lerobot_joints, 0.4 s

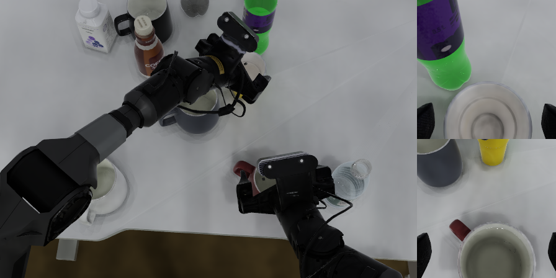R joints 57 73 -34 -65 32 90, 259 -118 126, 71 19 -67, 26 -96 0, 99. L joints -37 126 -103 -9 25 13, 475 -66 101, 53 -49 -69, -68 -73 0, 89. Camera 20 -22 891, 36 2 -93, 6 -100 0
{"right_j1.pos": 56.7, "right_j2.pos": 73.5, "right_j3.pos": -34.3, "right_j4.pos": -65.3, "right_j5.pos": 32.2, "right_j6.pos": 89.5, "right_grip.pos": 99, "left_j1.pos": -37.1, "left_j2.pos": 126.4, "left_j3.pos": -103.0, "left_j4.pos": -8.6, "left_j5.pos": 24.5, "left_j6.pos": 13.3, "left_grip.pos": 89}

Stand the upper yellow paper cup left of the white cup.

{"right_j1.pos": 56.7, "right_j2.pos": 73.5, "right_j3.pos": -34.3, "right_j4.pos": -65.3, "right_j5.pos": 32.2, "right_j6.pos": 89.5, "right_grip.pos": 100, "left_j1.pos": -37.1, "left_j2.pos": 127.2, "left_j3.pos": -103.3, "left_j4.pos": -8.9, "left_j5.pos": 23.9, "left_j6.pos": 13.6, "left_grip.pos": 80}
